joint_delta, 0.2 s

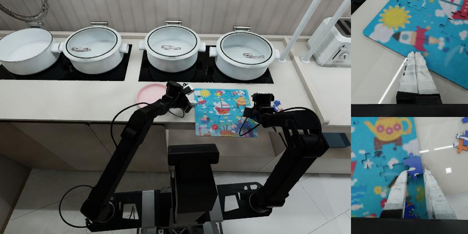R joints -3 104 -47 -10 -10 11, 396 -375 36, 65 -19 -74, -28 -96 0, 26. L joints -36 151 -118 -1 -26 17, 490 -101 14, 36 -79 -50, -91 -41 -1, 0. Camera -113 44 809, 54 -4 -84, -6 -100 0

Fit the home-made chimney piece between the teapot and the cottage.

R511510518474494508489
